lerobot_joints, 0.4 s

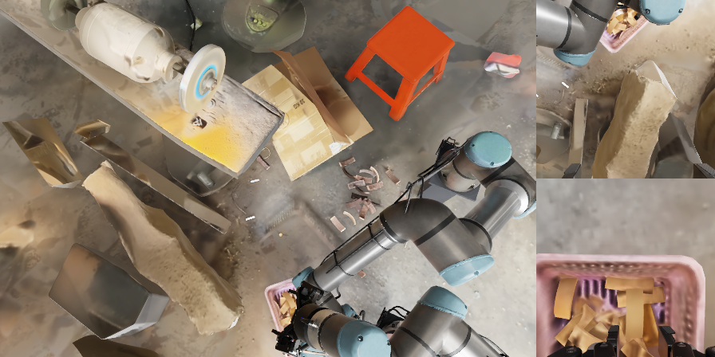R joints 150 -31 74 -132 -90 107, 258 413 129, 0 0 -100, 73 68 0, 35. L joints 72 -125 112 -102 -83 -16, 376 360 677, 44 0 -90, 0 100 0, 87. Camera 410 376 1716, 11 -26 -96, -92 -40 0
{"right_j1.pos": 150.1, "right_j2.pos": -31.5, "right_j3.pos": 73.7, "right_j4.pos": -132.0, "right_j5.pos": -90.1, "right_j6.pos": 107.1, "right_grip.pos": 40, "left_j1.pos": 72.2, "left_j2.pos": -125.2, "left_j3.pos": 112.1, "left_j4.pos": -102.1, "left_j5.pos": -82.6, "left_j6.pos": -15.8, "left_grip.pos": 100}

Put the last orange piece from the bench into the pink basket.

{"right_j1.pos": 150.1, "right_j2.pos": -36.8, "right_j3.pos": 74.2, "right_j4.pos": -127.3, "right_j5.pos": -90.1, "right_j6.pos": 107.1, "right_grip.pos": 40, "left_j1.pos": 72.2, "left_j2.pos": -125.2, "left_j3.pos": 112.1, "left_j4.pos": -102.1, "left_j5.pos": -82.6, "left_j6.pos": -15.8, "left_grip.pos": 100}
